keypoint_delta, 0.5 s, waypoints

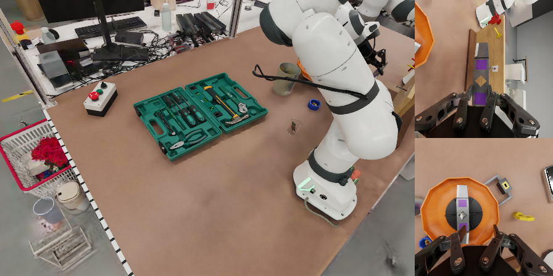R 734 593 1103, 3 99 12, 83 -9 55, 72. L 748 530 842, 74 61 -28, 49 -77 -41, 44. Camera 757, 6 76 64, 100 -8 0

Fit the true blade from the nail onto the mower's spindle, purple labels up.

R544490559514498461522502468 L549530524491503504534444468
